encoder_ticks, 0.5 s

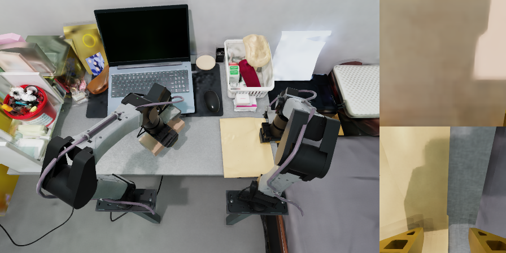R joints -18 93 49 -48 1 -20, 233 -308 24, -3 -1 -100, 4 -100 1, 39. L joints -27 78 52 -53 3 12, 225 109 94, 15 -12 -98, -63 -78 0, 80. Camera -139 -17 857, 46 3 -89, 2 -100 -2
1844,3106,2609,1500,2063,1818,39,1745,2934,2637,1441,2082,2187,80

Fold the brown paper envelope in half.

1844,3099,2606,1502,2052,1816,40,1615,3032,2714,1465,2079,2169,70
